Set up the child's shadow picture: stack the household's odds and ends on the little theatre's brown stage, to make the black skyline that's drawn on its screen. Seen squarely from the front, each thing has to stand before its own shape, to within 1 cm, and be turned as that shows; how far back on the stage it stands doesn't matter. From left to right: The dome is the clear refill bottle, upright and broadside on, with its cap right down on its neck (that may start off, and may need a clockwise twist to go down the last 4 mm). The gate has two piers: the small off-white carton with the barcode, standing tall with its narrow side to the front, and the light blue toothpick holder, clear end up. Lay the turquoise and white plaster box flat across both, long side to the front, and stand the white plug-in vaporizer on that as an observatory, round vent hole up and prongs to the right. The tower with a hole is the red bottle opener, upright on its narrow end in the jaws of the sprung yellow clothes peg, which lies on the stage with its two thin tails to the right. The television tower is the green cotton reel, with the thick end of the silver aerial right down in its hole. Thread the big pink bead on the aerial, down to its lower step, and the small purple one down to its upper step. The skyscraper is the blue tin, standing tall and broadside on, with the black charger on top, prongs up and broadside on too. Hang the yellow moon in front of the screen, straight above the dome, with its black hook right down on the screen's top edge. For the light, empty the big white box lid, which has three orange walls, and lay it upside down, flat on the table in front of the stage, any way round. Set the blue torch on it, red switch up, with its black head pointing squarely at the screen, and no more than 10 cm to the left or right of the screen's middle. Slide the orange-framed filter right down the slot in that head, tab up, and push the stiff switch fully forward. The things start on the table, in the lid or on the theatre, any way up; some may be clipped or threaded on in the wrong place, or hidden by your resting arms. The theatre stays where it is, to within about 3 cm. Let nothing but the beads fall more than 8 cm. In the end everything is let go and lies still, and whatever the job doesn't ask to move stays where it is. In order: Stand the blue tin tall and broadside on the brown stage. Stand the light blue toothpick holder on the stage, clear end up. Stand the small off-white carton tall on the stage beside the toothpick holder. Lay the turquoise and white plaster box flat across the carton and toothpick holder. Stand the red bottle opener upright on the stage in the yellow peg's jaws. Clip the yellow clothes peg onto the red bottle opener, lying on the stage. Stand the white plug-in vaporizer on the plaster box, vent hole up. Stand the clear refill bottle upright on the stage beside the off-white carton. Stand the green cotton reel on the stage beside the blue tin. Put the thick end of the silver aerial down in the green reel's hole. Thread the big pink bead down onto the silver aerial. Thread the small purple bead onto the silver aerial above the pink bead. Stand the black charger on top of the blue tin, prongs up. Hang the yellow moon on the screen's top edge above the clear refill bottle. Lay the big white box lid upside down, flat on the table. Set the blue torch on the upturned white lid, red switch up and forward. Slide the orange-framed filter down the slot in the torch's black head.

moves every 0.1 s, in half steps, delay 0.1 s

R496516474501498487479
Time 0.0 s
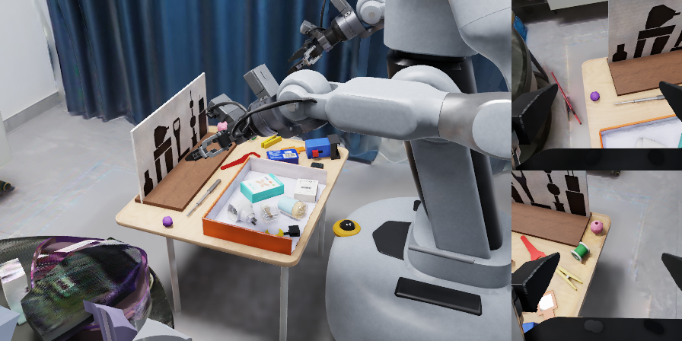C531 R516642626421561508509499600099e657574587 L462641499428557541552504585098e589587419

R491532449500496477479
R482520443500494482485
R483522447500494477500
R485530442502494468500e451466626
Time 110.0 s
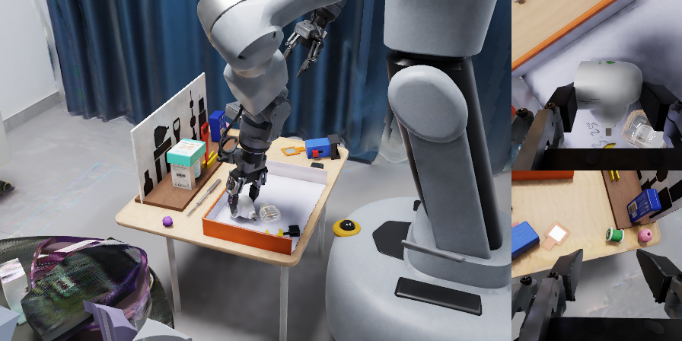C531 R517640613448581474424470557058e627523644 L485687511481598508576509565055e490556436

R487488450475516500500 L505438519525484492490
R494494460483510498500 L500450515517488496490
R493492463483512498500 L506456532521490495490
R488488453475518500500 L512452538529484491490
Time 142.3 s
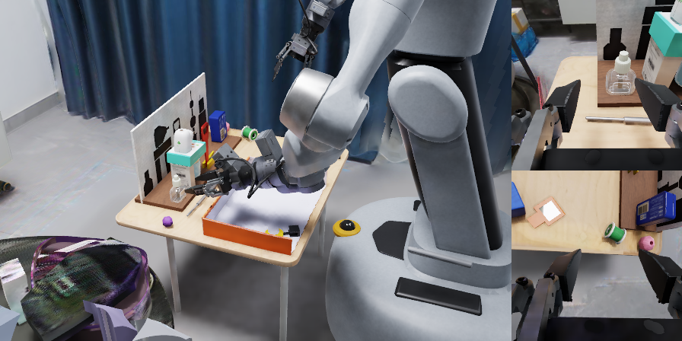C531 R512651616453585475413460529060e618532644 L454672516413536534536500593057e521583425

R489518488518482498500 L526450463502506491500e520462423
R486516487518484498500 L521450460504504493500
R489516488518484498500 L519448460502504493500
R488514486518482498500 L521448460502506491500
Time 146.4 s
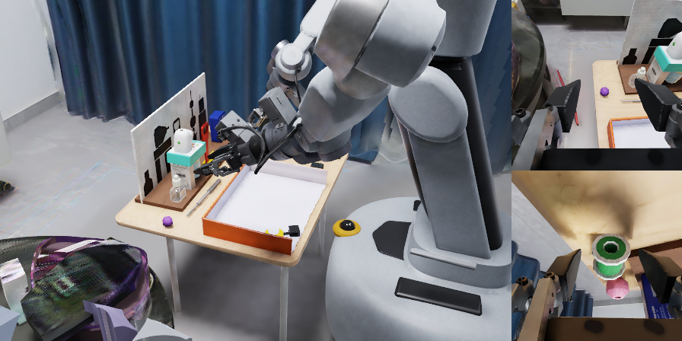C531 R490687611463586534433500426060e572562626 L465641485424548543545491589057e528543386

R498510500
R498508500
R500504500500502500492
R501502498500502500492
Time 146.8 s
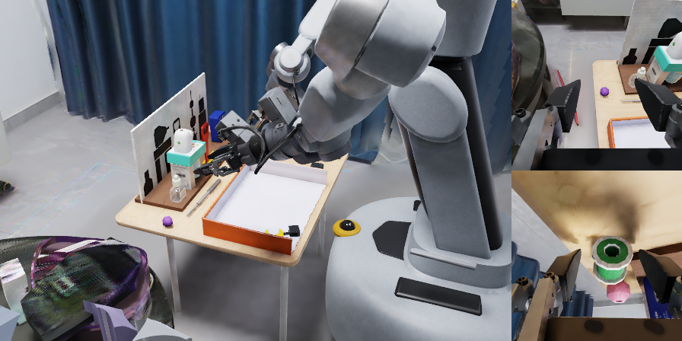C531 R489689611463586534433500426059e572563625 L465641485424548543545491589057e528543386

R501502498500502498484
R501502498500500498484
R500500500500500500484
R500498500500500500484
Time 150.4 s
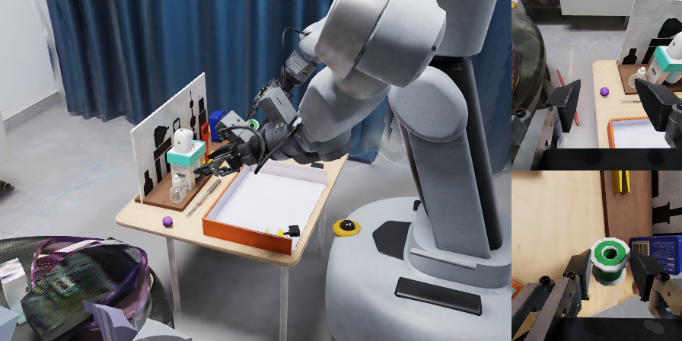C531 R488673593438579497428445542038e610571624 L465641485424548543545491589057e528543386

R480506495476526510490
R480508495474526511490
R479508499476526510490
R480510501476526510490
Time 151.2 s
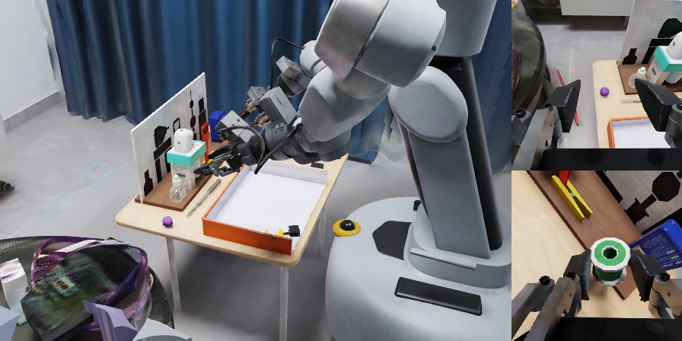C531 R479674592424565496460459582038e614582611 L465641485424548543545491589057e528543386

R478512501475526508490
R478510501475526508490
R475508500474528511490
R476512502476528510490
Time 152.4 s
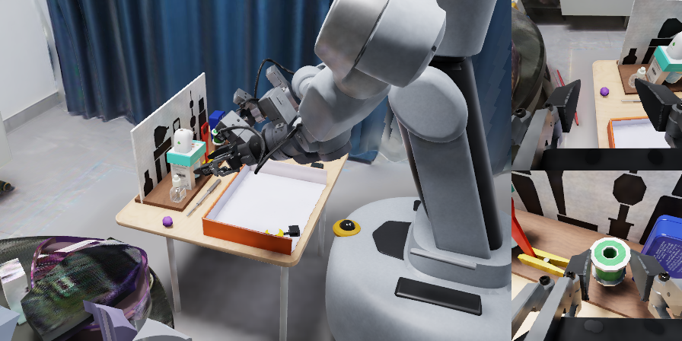C531 R465677592414551507505494600038e609594590 L465641485424548543545491589057e528543386

R492508500492508502490
R496504501
hold
hold
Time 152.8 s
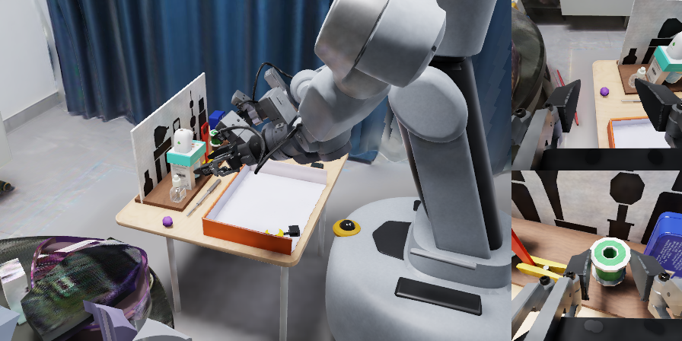C531 R463678592414550509509498600038e607595587 L465641485424548543545491589057e528543386

hold
R498510499496500499490
R498516500
R499518502498500499490
R500514500496500499490
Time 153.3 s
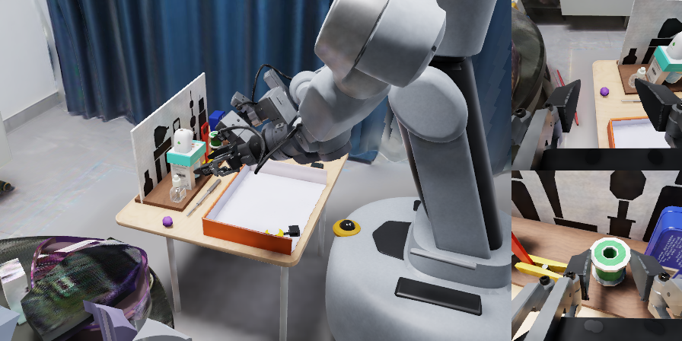C531 R463680592414550508509500600038e606595587 L465641485424548543545491589057e528543386

R498512499
R498512500
R500510498
R501508498
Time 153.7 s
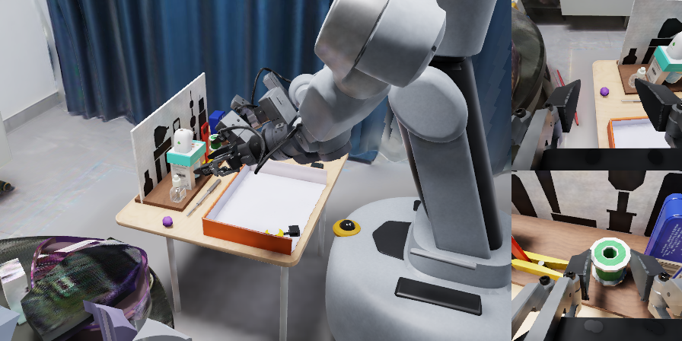C531 R463682592414550507509502600038e605596587 L465641485424548543545491589057e528543386

R499506496e495496512
R499504496e493496514
R500502500502498500516
R503504503501500498516
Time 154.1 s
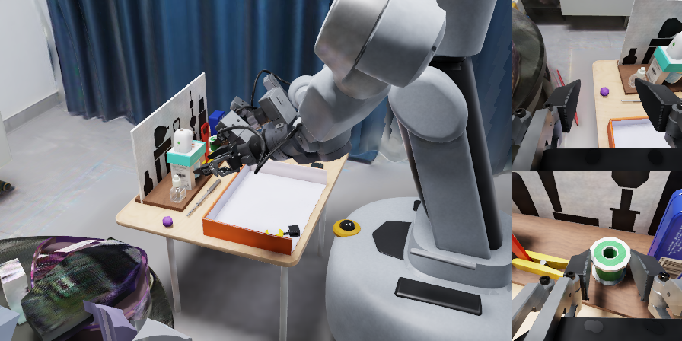C531 R463683591414550507509502600039e604595588 L465641485424548543545491589057e528543386

R503502503501500498512
hold
hold
hold
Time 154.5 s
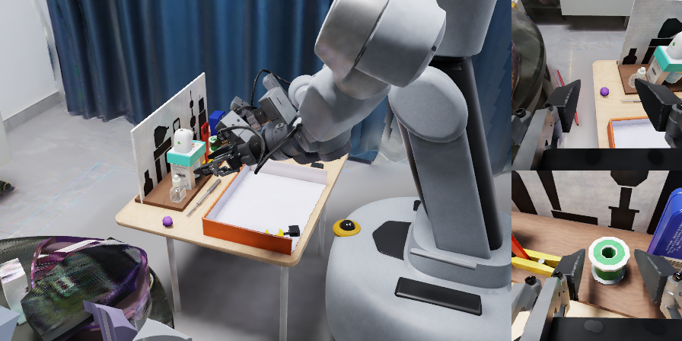C531 R463683592414551507509502600052e605595588 L465641485424548543545491589057e528544387

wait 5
R512484499 L498516515505490486492
R526468498 L494534532508482475492
R542458504 L490524542511482477484
R550452510 L489518530508484482484
R549452517 L491516521506486482484
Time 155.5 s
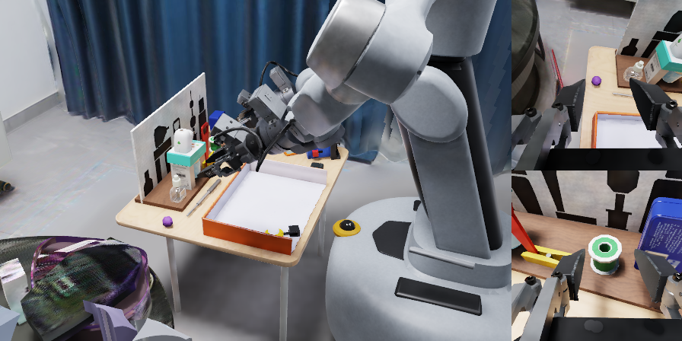C531 R469677593415552507509501600052e613593591 L465647491428558538532480593043e526550390

R548452519 L493516520506488482484
R549456525500498500500 L490514517504488484487
R552458528 L492514518504486484492
R535470518 L493508512503490489500
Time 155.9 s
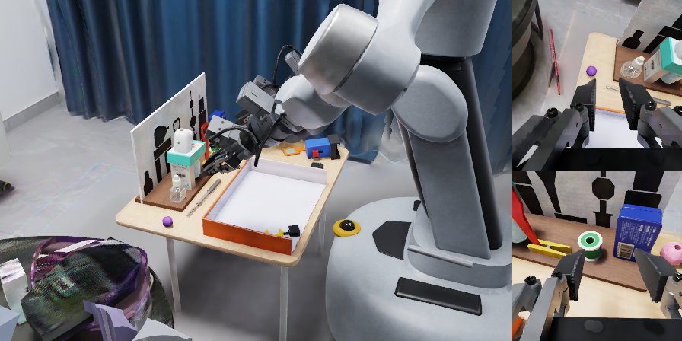C531 R480668598415552507509501600052e625588597 L465651495433566533520473594024e525554393

R535470516498498499500 L493508512505492488500
R547466521 L493514512504488484500
R554460534501500498500 L490514519506486484500
R535474516 L493508512504492491500
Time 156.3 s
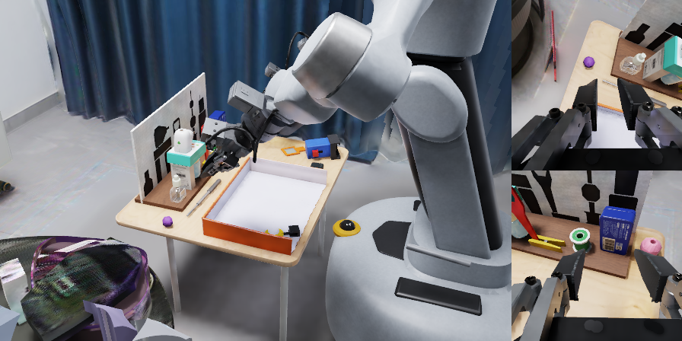C531 R489662603415553506508501600052e634582602 L464653498438572531509468594022e523557396

R533470518 L491508506503492489500
R546466526500498498500 L495514512504488484500
R556464535 L488510517504486484500
R534472520e533470510 L494510510503490489500
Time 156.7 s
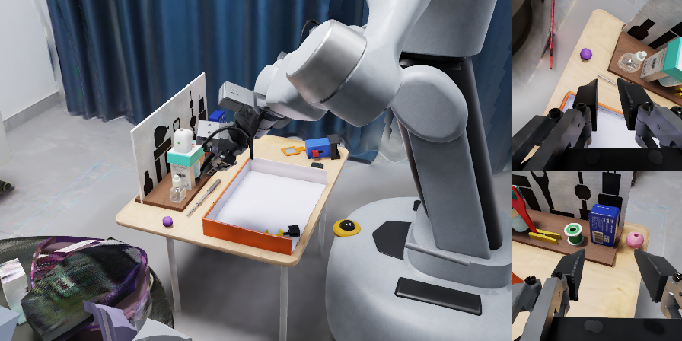C531 R498656608416554506507501600052e642574607 L464656501444577529498464593022e522560399

R535474518e532470506 L490508509504490491500e502516510
R546466526500500498500 L496514509504488484500
R554462534 L495514514506486482500
R534472520 L493510506503490489500
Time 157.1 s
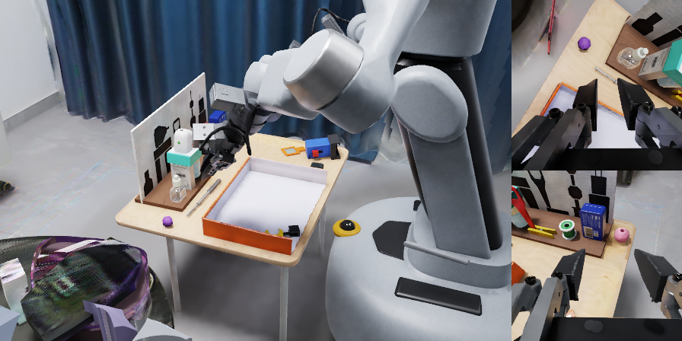C531 R507650613417555506507500600052e649565611 L464658504450582527487462592022e522564402

R535476518 L492508510503492489500
R548468525500498498500 L497514511504488483500
R554464534 L489512515506486484500
R534472520 L489508507504490491500
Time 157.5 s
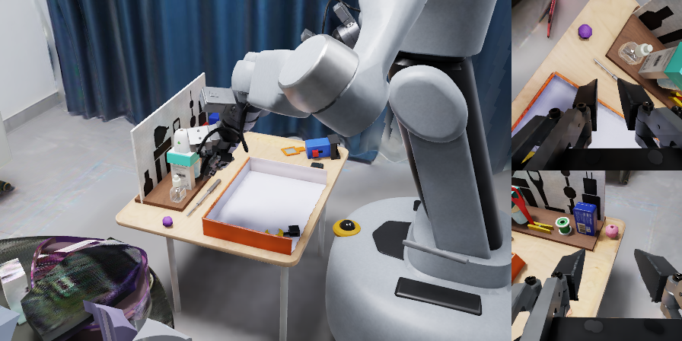C531 R515644618417556505506500600052e655555615 L463661507457586526476461589022e520567405

R514490507 L492514510504488484500
L495520520508482473500
L487520522508478473500
L486524518508478473500
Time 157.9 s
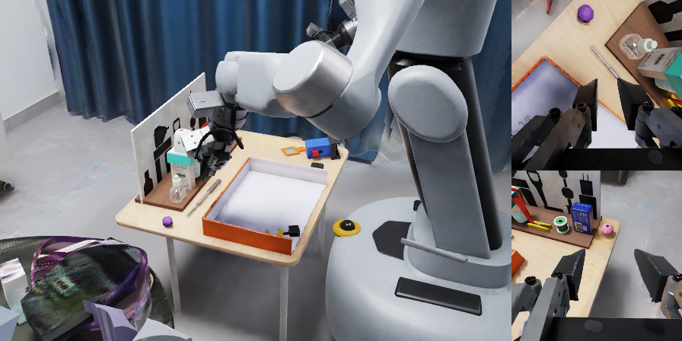C531 R518641620417556505506500600052e657550617 L463664511468591527461461583022e519571410

L490526519507478471500
L488526517507478471500
L486524520508478473500e498530542
L488526517507476471500e500530543
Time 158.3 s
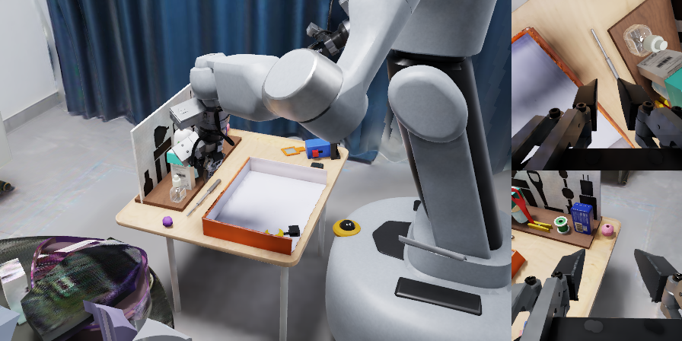C531 R518641620417556505506500600052e657550617 L462669516484594529441467573022e517576418

L495530520509476471500
L492532518507478471500
L490530519507478471500
L489530521507478471500
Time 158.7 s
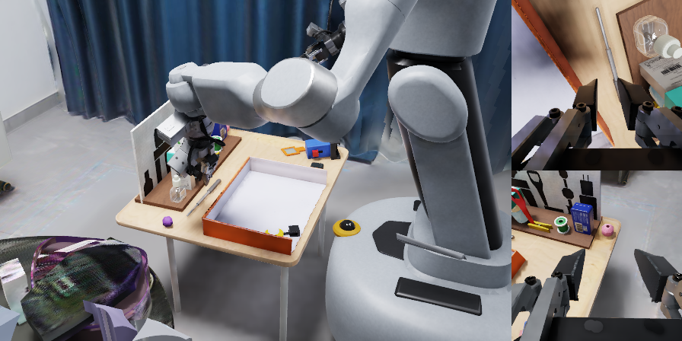C531 R518641620417556505506500600052e657550617 L463674521498594534426476562022e517580426

L492534518507478471500e505530563
L492532518506480476500e510532564
L499528511503484481500
L500524506502490485500
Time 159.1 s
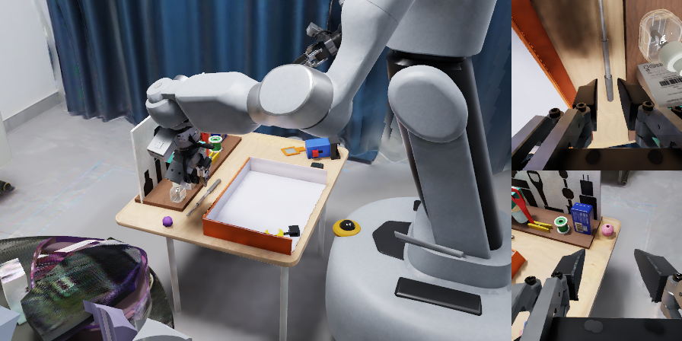C531 R518641620417556505506500600052e657550617 L461680527511591540413489549022e517586439

L496516509503492489500
L498514507502492491500e511516534
L501514504502494491500e515516533
L504514509504494491500
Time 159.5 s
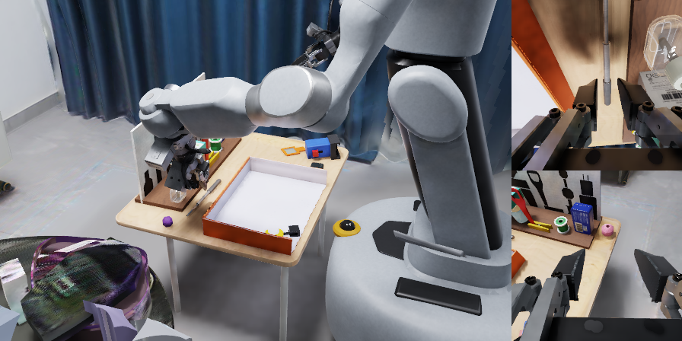C531 R518641620417556505506500600052e657550617 L461683529516589543410495544022e517588446

L501516504502494491500
L500512506502494491500
L499506504501496496500
hold
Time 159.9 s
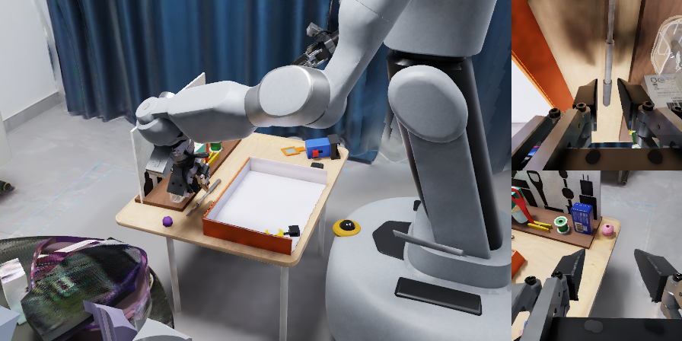C531 R518641620417556505506500600052e657550617 L462686531519587545409499541022e517589450

Le508506506
Le508506506
hold
hold
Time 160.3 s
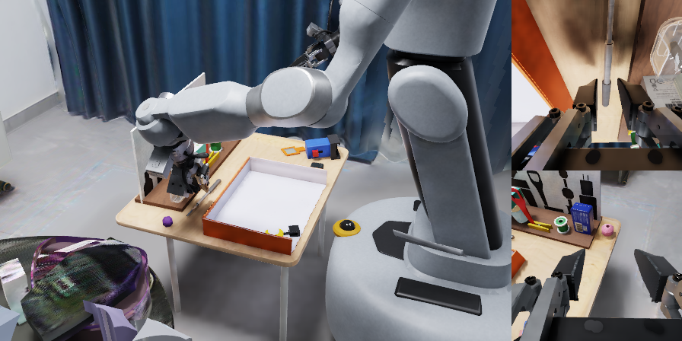C531 R518641620417556505506500600052e657550617 L461686531519587545408499540022e517589451

hold
L501510506
L502518508
L502520508
L499518504
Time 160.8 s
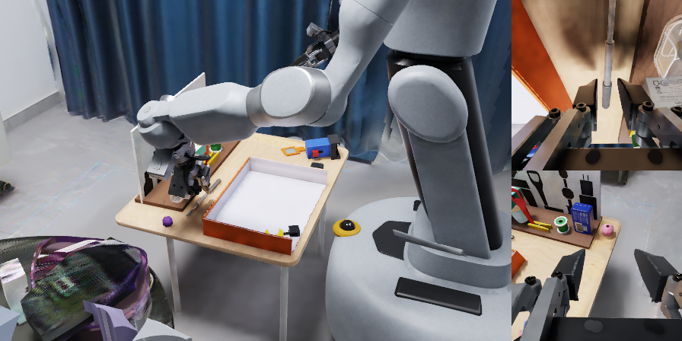C531 R518641620417556505506500600052e657550617 L462688532519587545408499540022e517589453

L499510504
L501508504
L501510504
L501510506
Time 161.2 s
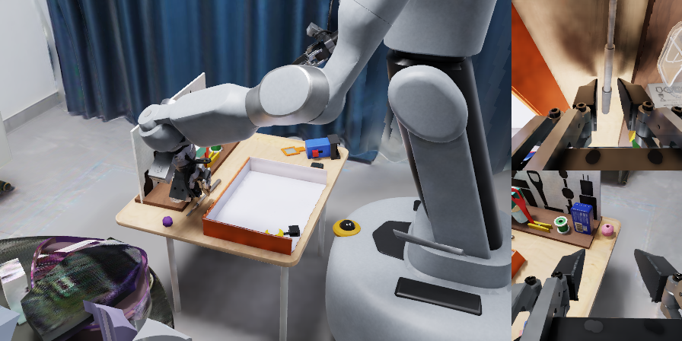C531 R518641620417556505506500600052e657550617 L462690533519587545408499540022e517589454

L499508504
L499508502
L500506500500500500478
L500502500500500500478
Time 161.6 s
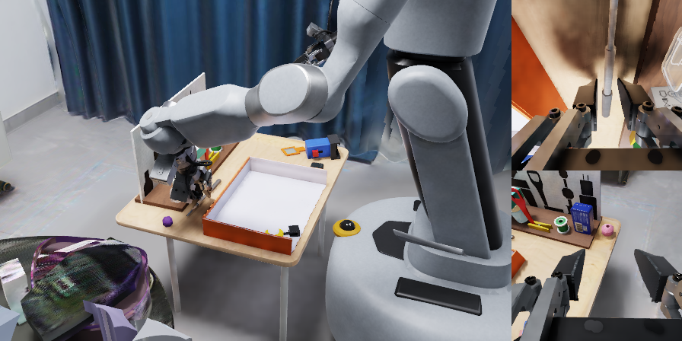C531 R518641620417556505506500600052e657550617 L462692534519587545408499540018e517589456

L498500500500500500487
L498500500500500500493
L498498500500500500493
L498498500500500500493
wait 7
L500480500499502502493
L500460500499504504493
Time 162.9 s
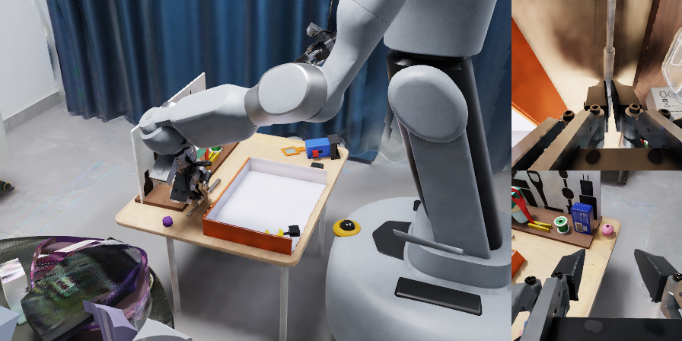C531 R518641620417556505506500600052e657550617 L462691533519587545408500540007e517589455

L498440507500514516493
L499430511498522525493
L503430520497526530493
L502432524499526529493
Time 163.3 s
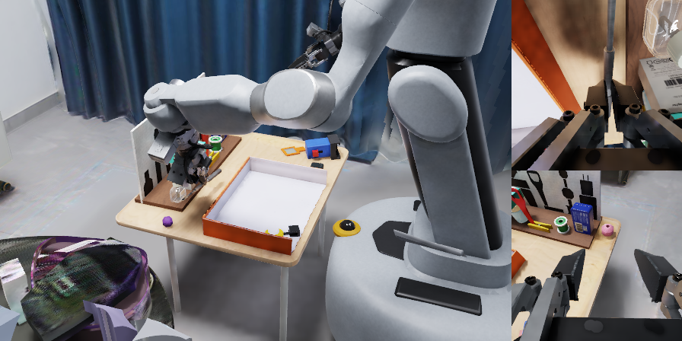C531 R518641620417556505506500600052e657550617 L462680533513590541414490549007e519590448

L506440523499526529493
L501446522497526530493
L505450528497526530493
L503450530497526530493
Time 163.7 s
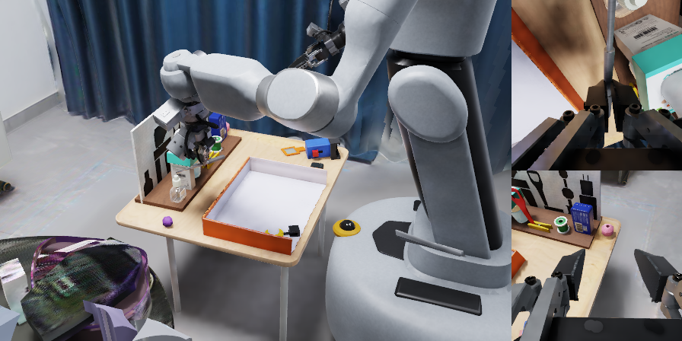C531 R518641620417556505506500600052e657550617 L462669537501593537428475565007e519589442

L503454530499526527493
L502456534499526527493
L500460533497524530493
L503460536497526530493
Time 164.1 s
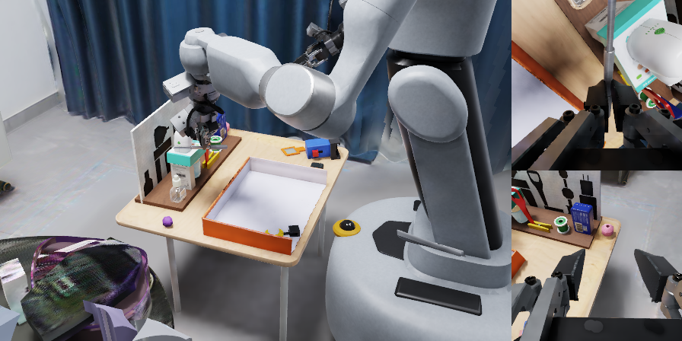C531 R518641620417556505506500600052e657550617 L462661542488593535447464577007e518587440

L505464536497526528493
L503464536499526527493
L503468538499526529493
L503472538497524530493
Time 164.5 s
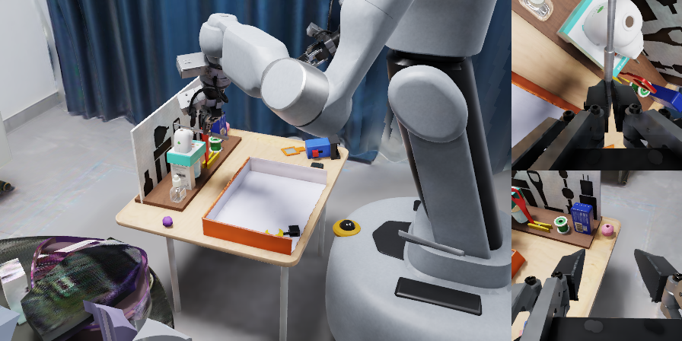C531 R518641620417556505506500600052e657550617 L462654549475590536471458586007e516586440

L506474542497524528493
L505472544497526528493
L504474542497526528493
L507476544499526527493
